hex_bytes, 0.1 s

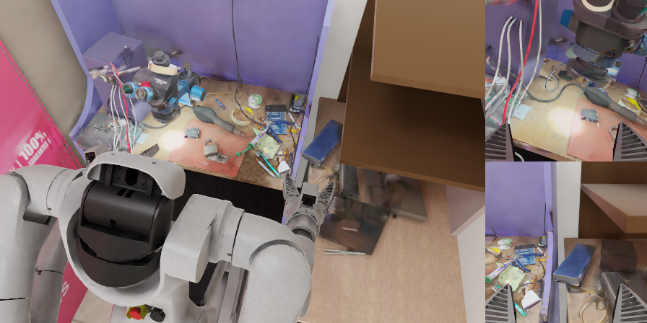R 192 825 545, 24 36 90, 97 -1 -26, 118. L -327 847 670, 21 41 89, 95 -30 -9, 119. Camera 993, 0 80 59, 100 0 0

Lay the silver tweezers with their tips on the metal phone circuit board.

7E383E7F386A7CD79E0AA80080080080080080001B
